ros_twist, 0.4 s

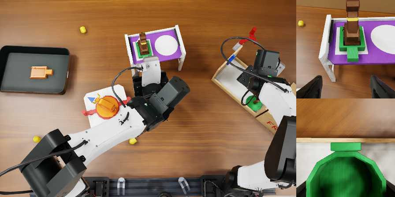R 353 -367 60, 36 -34 -87, -70 -71 -1, 64. L 350 24 169, 86 17 -49, 18 -98 -3, 55. Camera 29 22 903, 30 0 -95, -1 -100 0

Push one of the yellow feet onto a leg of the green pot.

right_twist: {linear: {x: 0.005, y: 0.009, z: 0.041}, angular: {x: 0.00, y: -0.02, z: 0.00}}
right_gripper: {position: 0.052}
left_twist: {linear: {x: -0.105, y: 0.055, z: -0.001}, angular: {x: 0.06, y: 0.17, z: -0.34}}
left_gripper: {position: 0.057}
